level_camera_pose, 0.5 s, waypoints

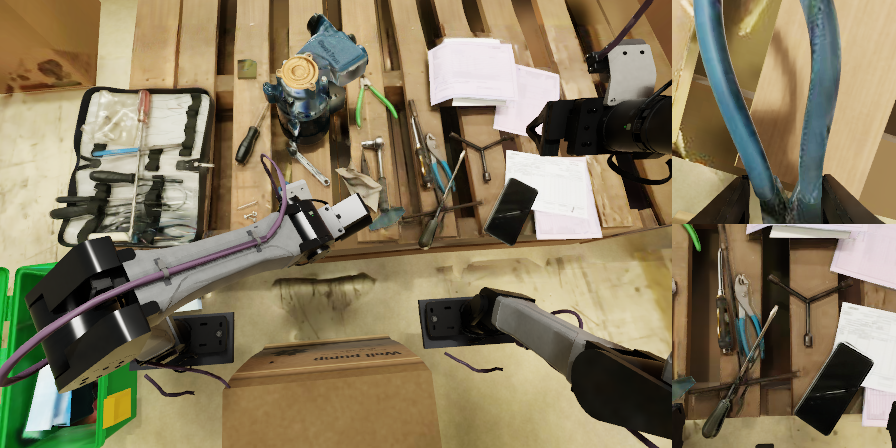R 347 398 246, 0 87 50, 100 -3 6, 90. L -45 649 151, -12 94 32, 93 -1 36, 30. Camera 722, 3 97 24, 100 -3 0
R587599312500587550600497506090 L489662288488594532593499536030

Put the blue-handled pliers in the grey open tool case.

L451657298494594533599501515000
